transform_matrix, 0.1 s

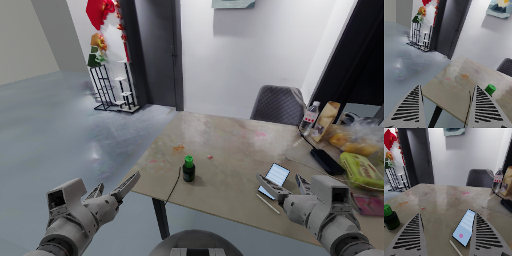R 218 -256 214, 93 0 -36, -1 -100 -2, 119. L 207 263 202, 92 1 -40, 14 -95 30, 119. Base. Camera -116 25 629, 83 0 -56, 1 -100 0
right matrix: 0.360 -0.005 0.933 0.218 -0.023 -1.000 0.003 -0.256 0.933 -0.023 -0.360 0.214; gripper: 0.119
left matrix: 0.371 0.136 0.919 0.207 0.327 -0.945 0.008 0.263 0.869 0.297 -0.395 0.202; gripper: 0.119
base: 0.000 0.000 0.000

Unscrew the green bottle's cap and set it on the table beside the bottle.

right matrix: 0.359 -0.005 0.933 0.218 -0.023 -1.000 0.003 -0.256 0.933 -0.023 -0.360 0.215; gripper: 0.120
left matrix: 0.371 0.136 0.918 0.208 0.326 -0.945 0.008 0.263 0.869 0.297 -0.395 0.202
base: 0.010 -0.002 0.010
